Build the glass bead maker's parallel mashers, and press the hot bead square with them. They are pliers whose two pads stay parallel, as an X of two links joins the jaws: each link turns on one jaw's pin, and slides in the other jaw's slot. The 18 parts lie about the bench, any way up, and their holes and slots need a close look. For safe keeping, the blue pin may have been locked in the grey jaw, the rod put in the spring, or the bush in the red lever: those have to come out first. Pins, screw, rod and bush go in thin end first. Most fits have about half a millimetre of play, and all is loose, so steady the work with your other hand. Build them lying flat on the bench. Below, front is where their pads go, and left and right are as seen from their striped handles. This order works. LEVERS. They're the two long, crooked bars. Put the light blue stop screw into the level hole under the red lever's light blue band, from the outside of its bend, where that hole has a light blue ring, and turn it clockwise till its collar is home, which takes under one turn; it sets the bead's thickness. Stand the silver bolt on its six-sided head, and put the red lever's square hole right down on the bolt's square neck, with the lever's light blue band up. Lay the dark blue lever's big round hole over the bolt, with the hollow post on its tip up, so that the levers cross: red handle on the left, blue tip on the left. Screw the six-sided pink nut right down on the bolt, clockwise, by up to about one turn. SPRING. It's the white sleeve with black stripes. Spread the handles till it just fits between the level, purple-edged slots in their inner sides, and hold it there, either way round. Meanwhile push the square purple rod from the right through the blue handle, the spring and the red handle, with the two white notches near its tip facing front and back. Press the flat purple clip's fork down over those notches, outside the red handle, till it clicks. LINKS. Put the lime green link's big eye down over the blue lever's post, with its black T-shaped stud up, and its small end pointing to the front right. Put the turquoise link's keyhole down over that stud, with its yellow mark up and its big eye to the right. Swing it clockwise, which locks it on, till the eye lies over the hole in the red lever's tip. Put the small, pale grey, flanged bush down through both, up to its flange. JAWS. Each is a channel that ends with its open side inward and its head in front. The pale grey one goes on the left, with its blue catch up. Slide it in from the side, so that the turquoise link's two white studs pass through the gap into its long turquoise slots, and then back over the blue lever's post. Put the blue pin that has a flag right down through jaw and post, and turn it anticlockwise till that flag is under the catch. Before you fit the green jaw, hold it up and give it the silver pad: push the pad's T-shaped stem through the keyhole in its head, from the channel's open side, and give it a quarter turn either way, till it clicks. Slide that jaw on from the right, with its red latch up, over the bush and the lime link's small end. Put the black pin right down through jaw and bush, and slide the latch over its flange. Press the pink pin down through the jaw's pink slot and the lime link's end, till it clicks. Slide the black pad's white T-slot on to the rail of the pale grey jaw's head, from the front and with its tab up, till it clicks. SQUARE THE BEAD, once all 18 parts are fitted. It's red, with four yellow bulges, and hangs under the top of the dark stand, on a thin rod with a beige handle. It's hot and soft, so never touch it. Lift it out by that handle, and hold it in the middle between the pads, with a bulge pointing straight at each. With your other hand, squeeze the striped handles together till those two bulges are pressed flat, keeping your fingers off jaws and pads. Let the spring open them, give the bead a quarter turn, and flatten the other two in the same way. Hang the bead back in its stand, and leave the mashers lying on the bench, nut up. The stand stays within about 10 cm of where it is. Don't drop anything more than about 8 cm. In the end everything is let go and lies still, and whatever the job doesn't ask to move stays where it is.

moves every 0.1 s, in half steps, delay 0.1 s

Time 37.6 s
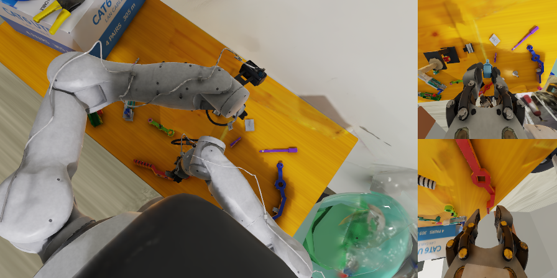C575 R468743285457590500470486406033e540680220 L520708326522596517572496430017e427645319

R478512496493498500500 L498498504
R482512495493500500500e490486517
R486510497e495486518
R493510500496498498500
R492508498
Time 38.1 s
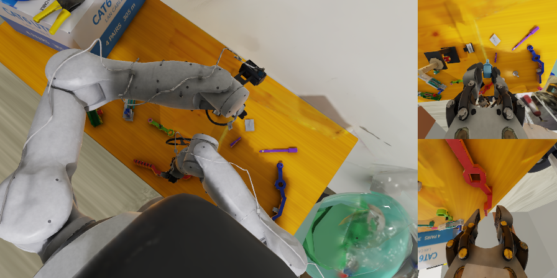C575 R464745284458591495471481406033e537678223 L519708326522596518572496430017e427643320

R490508499497500499500
R490508499497500499500
R492506498
R496502498e500492507
Re503492505
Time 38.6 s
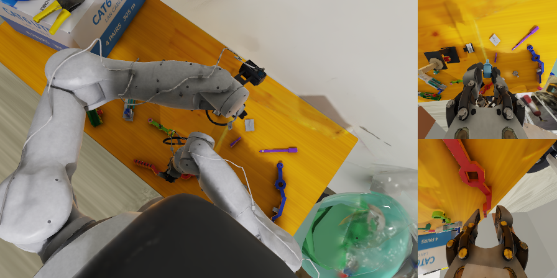C575 R462746284458591493471479407033e535678225 L519708326522596518572496430017e427643320

R504502502
hold
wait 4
R498512497499500498492
R494522494499500498492
R491522494497498499494
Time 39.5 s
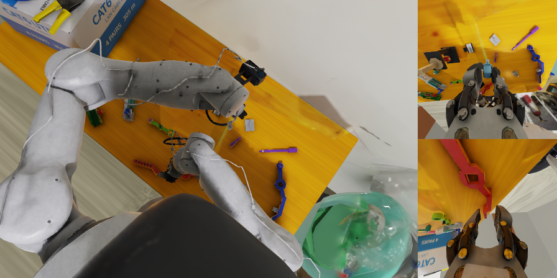C575 R462748284459591493471479407029e535677225 L519708326522596518572496430017e427643320

R491516494
R492512498500500500494
R491512497500500500495
R491510497
R492510498
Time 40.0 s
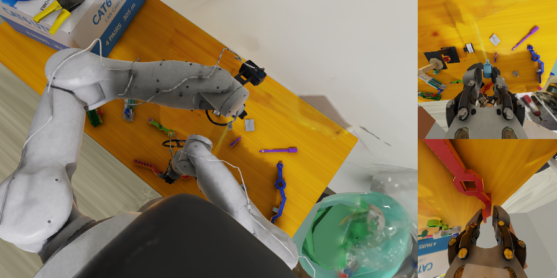C575 R461752283459591491471478407022e532678225 L519708326522596518572496430017e427643320

R492510498
R492506498
R494502499500498500478
R496498501501498502478
R496498501500500500488
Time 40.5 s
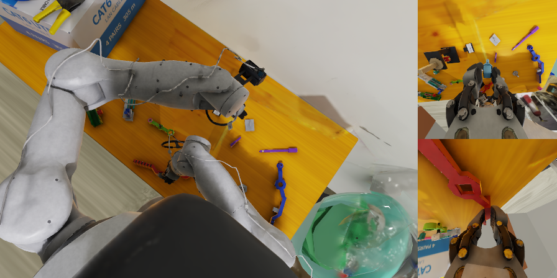C575 R460754283459591491471478407012e531678225 L519708326522596518572496430017e427643320

R497500499500500500488
R497498499500500500488
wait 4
R501470502503500498490
R504440502506500498490
R506452506
